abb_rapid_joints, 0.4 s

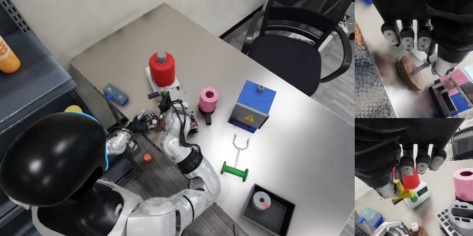R joints -52 -30 26 -30 -45 55 54, 332 -39 176, 2 71 -70, -100 4 1, 11, tips 15 -91 134, 14 -116 132, 15 -88 86, 26 -92 78, 38 -100 70. L joints -35 38 -50 -8 -15 20 42, 321 -10 41, 26 -92 -28, 96 28 -3, 14, tips 7 89 128, 7 120 127, 11 95 81, 26 99 78, 41 102 69. Camera 1 -184 781, 43 13 -89, 28 -96 0
T_ROB_R: MoveAbsJ [-52.5,-30.5,25.9,-30.1,-45.2,55.3,54.4], vmax, fine, tool0;
T_ROB_R: g_MoveTo 11.2;
T_ROB_R: Set_thumb [14.9,-91.1,133.6];
T_ROB_R: Set_index [13.7,-116.0,132.2];
T_ROB_R: Set_middle [14.9,-87.8,85.6];
T_ROB_R: Set_ring [26.3,-92.4,77.9];
T_ROB_R: Set_little [38.0,-100.1,69.8];
T_ROB_L: MoveAbsJ [-34.7,37.8,-50.3,-7.7,-15.1,20.4,42.0], vmax, fine, tool0;
T_ROB_L: g_MoveTo 14.4;
T_ROB_L: Set_thumb [7.3,89.1,128.4];
T_ROB_L: Set_index [6.9,119.6,127.5];
T_ROB_L: Set_middle [11.1,95.0,81.1];
T_ROB_L: Set_ring [26.1,99.1,77.7];
T_ROB_L: Set_little [40.5,102.4,68.6];

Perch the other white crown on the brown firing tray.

T_ROB_R: g_MoveTo 0.0;
T_ROB_R: Set_thumb [14.9,-90.9,133.7];
T_ROB_R: Set_index [13.7,-115.6,132.0];
T_ROB_R: Set_little [38.0,-100.1,69.7];
T_ROB_L: MoveAbsJ [-35.0,38.6,-50.1,-7.3,-16.3,20.1,39.9], vmax, fine, tool0;
T_ROB_L: g_MoveTo 0.0;
T_ROB_L: Set_thumb [7.2,89.0,128.5];
